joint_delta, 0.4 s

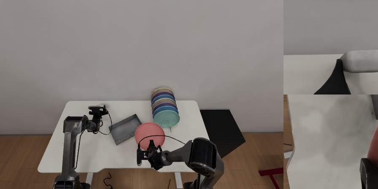R joints 67 100 -34 -69 31 36, 200 -86 141, 49 3 -87, 87 2 49, 4. L joints -1 146 -70 -1 -60 -1, 568 301 98, 97 0 -24, 0 -100 0, 57. Camera -96 -31 1005, 66 0 -75, -1 -100 0

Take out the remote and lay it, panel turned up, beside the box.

R484583365546520413496 L500455602504486504497
